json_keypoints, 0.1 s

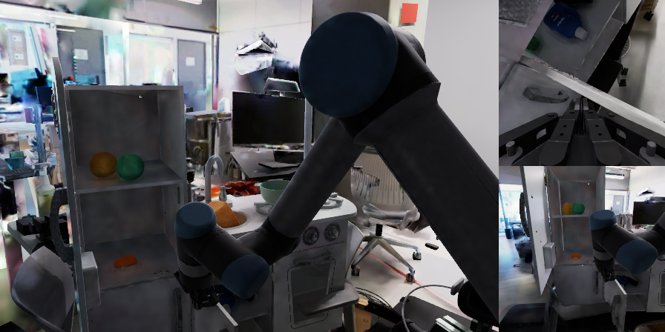R 639 170 152, 39 -26 -88, -91 -25 -33, 1. Camera -11 604 642, 72 -66 -21, -68 -74 0
{"arm": {"points": [592.5, 201.4, 258.4, 648.8, 172.6, 155.9, 629.5, 167.2, 149.0]}}

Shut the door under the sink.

{"arm": {"points": [586.7, 178.2, 263.3, 645.2, 151.9, 161.4, 627.6, 144.2, 155.2]}}
